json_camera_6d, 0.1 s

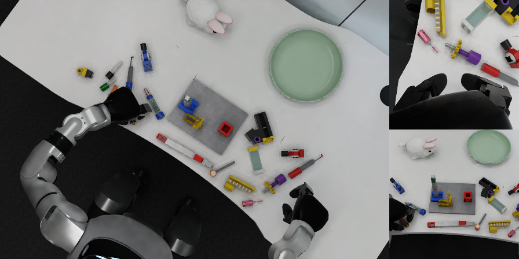R 246 184 1313, -29 -11 95, 51 -86 6, 20, tips -10 61 133, -10 90 131, -47 33 64. L -169 -31 1389, 6 24 97, 95 -31 2, 24, tips 5 66 124, 7 97 131, 44 39 55. Camera 1392, 0 -7 -100
{"right": {"position": [0.246, 0.184, 1.313], "rotation": [-0.809, -0.505, -0.302, 0.513, -0.856, 0.058], "gripper": 0.020, "thumb": [-0.010, 0.061, 0.133], "index": [-0.010, 0.090, 0.131], "middle": [-0.047, 0.033, 0.064]}, "left": {"position": [-0.169, -0.031, 1.389], "rotation": [-0.305, -0.920, 0.247, 0.951, -0.310, 0.019], "gripper": 0.024, "thumb": [0.005, 0.066, 0.124], "index": [0.007, 0.097, 0.131], "middle": [0.044, 0.039, 0.055]}}

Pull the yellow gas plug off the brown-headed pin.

{"right": {"position": [0.246, 0.184, 1.313], "rotation": [-0.810, -0.504, -0.301, 0.512, -0.857, 0.056], "gripper": 0.018, "thumb": [-0.010, 0.061, 0.133], "index": [-0.011, 0.091, 0.131], "middle": [-0.047, 0.033, 0.064]}, "left": {"position": [-0.169, -0.031, 1.389], "rotation": [-0.304, -0.920, 0.247, 0.951, -0.309, 0.019], "gripper": 0.020, "thumb": [0.005, 0.066, 0.124], "index": [0.007, 0.096, 0.130], "middle": [0.044, 0.039, 0.055]}}
